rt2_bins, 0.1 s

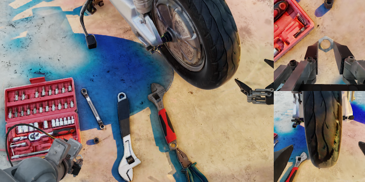R 449 -359 362, 84 34 -42, 38 -93 0, 101. L 384 146 54, 31 -26 -91, -65 -76 -1, 22. Camera 103 12 1191, 38 -8 -92, -20 -98 0

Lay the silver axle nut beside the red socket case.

0 128 128 128 128 128 128 0 127 130 124 127 128 129 255
